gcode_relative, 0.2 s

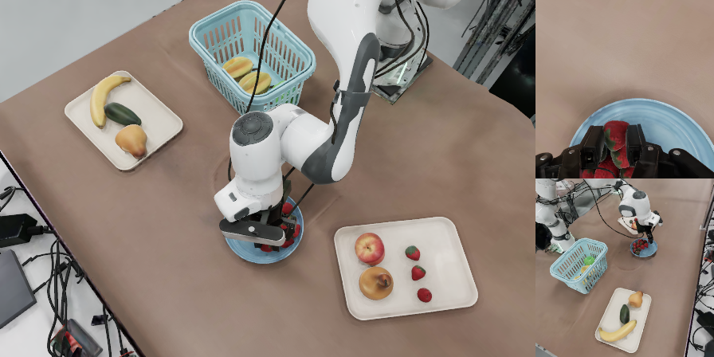R 643 194 64, 11 22 -97, 59 -80 -11, 23. Camera 839 410 966, -31 -34 -89, -74 67 0

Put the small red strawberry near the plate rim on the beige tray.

G91 G1 X-0.5 Y-0.4 Z-0.2 A0.0 B0.0 C0.0 S0.5
